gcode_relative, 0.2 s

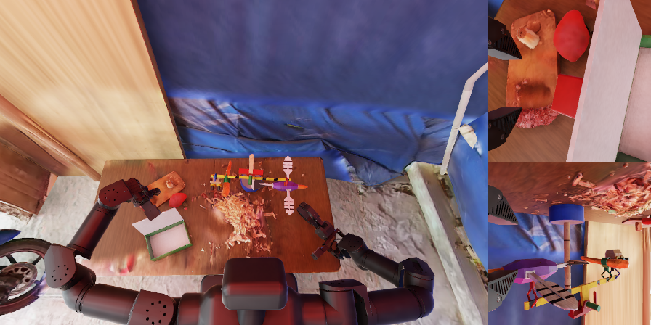R 402 -245 117, 76 65 1, 0 -2 100, 61. L 453 464 133, 31 13 -94, -55 83 -7, 63. Camera 64 8 1268, 45 1 -90, -1 -100 -1

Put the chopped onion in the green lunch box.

T1 G91 G1 X0.0 Y0.0 Z0.0 A0.0 B0.0 C0.0 S61.9
T2 G91 G1 X-1.1 Y20.9 Z-15.8 A-1.3 B3.5 C2.3 S63.8
